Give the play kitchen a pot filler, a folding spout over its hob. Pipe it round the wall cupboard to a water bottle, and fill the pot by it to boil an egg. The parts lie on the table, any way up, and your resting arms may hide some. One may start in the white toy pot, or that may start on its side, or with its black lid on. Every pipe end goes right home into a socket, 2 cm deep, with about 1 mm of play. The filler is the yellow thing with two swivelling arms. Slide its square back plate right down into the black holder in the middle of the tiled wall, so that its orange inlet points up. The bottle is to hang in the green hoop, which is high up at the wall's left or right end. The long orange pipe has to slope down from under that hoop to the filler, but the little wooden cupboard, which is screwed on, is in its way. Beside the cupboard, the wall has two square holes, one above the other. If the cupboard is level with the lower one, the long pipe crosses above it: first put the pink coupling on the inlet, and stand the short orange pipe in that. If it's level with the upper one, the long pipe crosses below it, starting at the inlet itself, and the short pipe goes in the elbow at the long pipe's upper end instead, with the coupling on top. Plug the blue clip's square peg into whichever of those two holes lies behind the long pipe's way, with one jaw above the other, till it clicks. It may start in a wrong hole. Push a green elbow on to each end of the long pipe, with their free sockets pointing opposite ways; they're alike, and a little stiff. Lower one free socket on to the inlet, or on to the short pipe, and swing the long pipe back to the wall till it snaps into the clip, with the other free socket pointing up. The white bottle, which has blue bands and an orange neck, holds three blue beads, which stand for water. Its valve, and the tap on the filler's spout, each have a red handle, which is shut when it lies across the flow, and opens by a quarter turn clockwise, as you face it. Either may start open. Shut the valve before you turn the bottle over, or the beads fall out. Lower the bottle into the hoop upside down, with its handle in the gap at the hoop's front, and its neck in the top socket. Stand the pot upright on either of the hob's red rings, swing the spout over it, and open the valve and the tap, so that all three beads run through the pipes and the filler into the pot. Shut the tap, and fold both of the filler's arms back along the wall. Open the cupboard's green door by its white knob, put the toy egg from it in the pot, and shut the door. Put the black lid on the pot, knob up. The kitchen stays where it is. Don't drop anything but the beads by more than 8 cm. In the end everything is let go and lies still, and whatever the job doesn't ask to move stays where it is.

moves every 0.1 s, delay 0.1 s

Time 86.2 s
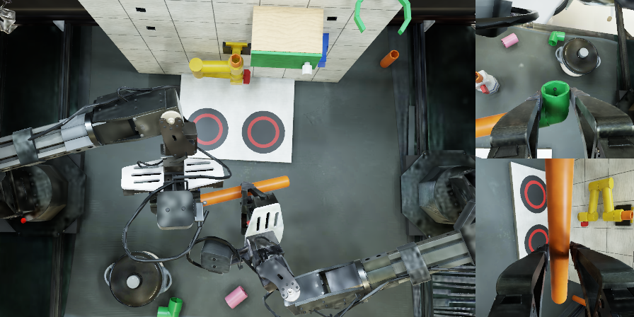C584 R501685253466566567502429571021 L472676238491573432403480490029

R499497501 L505493499
R498497501 L504493499
R499496501 L504493500
R498496501 L503493500
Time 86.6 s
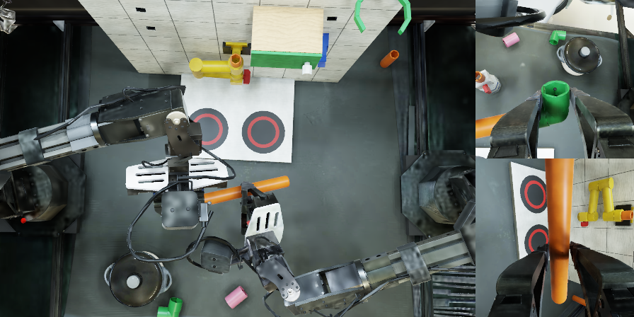C584 R501685253466566567502429571021 L473676238491573432403479491029

R498497500 L503493500
R498497500 L503492500
R498497501 L504492500
R498497501 L503493500
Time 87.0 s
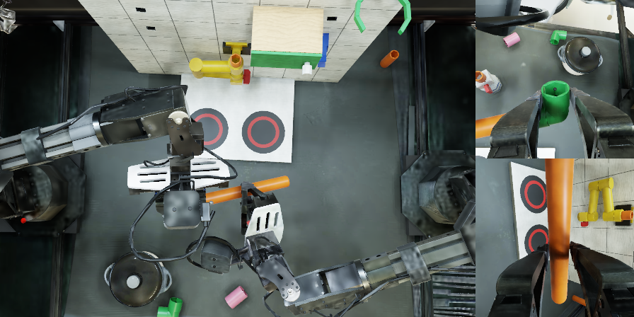C584 R501685253465566567502429571021 L473676238491573432403479491029

R498496500 L504493500
R498497501 L504492500
R498497500 L505492500
R498496501 L506493501
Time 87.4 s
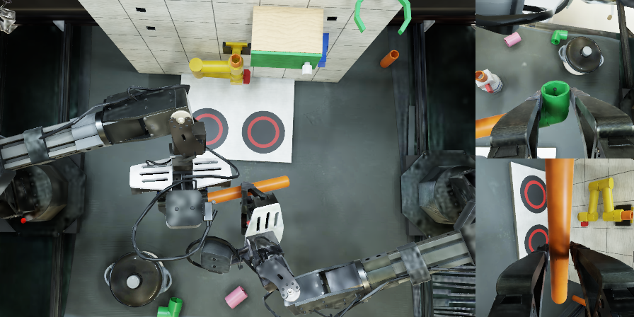C584 R501685253466566567502430571021 L474676238491573432403479491029

R498497501 L507494501
R498496500 L508493501
R498496501 L509494500
R498496500 L508493500
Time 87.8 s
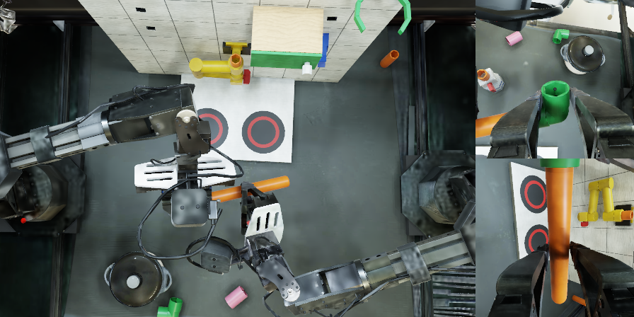C584 R501685253466566567502430571021 L476677238490573432403479491029

R498496500 L508493500501500497490
R498496500 L510492501501500497490
R498495500 L510492501500500497490
R498497500 L510492501500499496490
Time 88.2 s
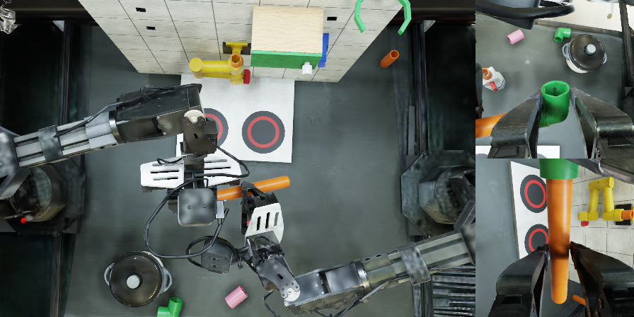C584 R502685253466566567502430571021 L478678239489573433403478491029

R498495500 L510492500500499496490
R498496500 L508492500500500496490
R497495500 L500500500500500500490
R497496501 L500500500
